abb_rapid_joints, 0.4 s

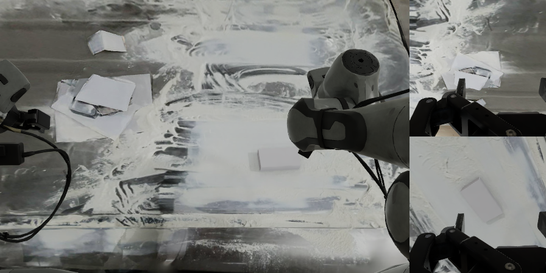R joints 23 -18 -21 -152 -5 150 -55, 466 -266 218, 24 8 -97, -86 48 -17, 87. L joints 3 -63 9 -162 4 126 8, 345 362 385, 46 -1 -89, -1 100 -2, 88. Camera -314 -26 1179, 63 1 -77, 2 -100 0
T_ROB_R: MoveAbsJ [23.5,-17.8,-21.5,-152.3,-5.1,149.8,-54.5], vmax, fine, tool0;
T_ROB_R: g_MoveTo 87.0;
T_ROB_L: MoveAbsJ [2.9,-62.8,9.4,-161.6,4.0,125.7,7.7], vmax, fine, tool0;
T_ROB_L: g_MoveTo 87.5;

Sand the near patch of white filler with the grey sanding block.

T_ROB_R: MoveAbsJ [32.4,6.9,-24.7,-139.3,8.5,153.3,-87.0], vmax, fine, tool0;
T_ROB_R: g_MoveTo 87.6;
